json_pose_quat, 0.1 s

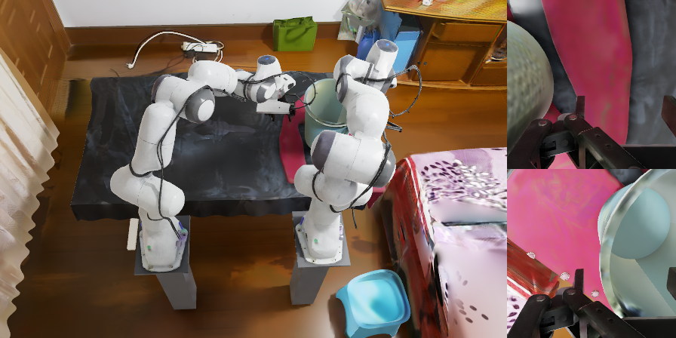R 354 -454 314, 8 6 -100, 73 67 10, 75. L 481 -194 107, -6 -24 -97, 26 93 -25, 70. Camera -720 10 1599, 54 -4 -84, -5 -100 1
{"right": {"position": [0.354, -0.454, 0.314], "rotation": [0.024, 0.403, 0.914, 0.043], "gripper": 0.075}, "left": {"position": [0.481, -0.194, 0.107], "rotation": [0.016, -0.132, -0.983, 0.123], "gripper": 0.070}}

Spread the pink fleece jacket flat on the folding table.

{"right": {"position": [0.359, -0.455, 0.315], "rotation": [0.023, 0.419, 0.906, 0.048]}, "left": {"position": [0.487, -0.202, 0.102], "rotation": [0.015, -0.130, -0.985, 0.112]}}
